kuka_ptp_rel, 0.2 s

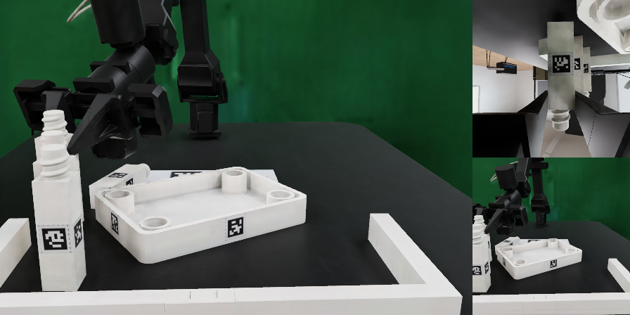R joints -20 106 48 35 4 -178, 459 -184 99, 84 -38 -39, 42 91 1, 26. Camera 1009 -67 230, -96 13 -26, 13 99 1

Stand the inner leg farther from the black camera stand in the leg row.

PTP_REL {A1 -0.13, A2 -0.06, A3 -0.01, A4 -0.38, A5 -0.01, A6 0.30}
GRIP(19.4)
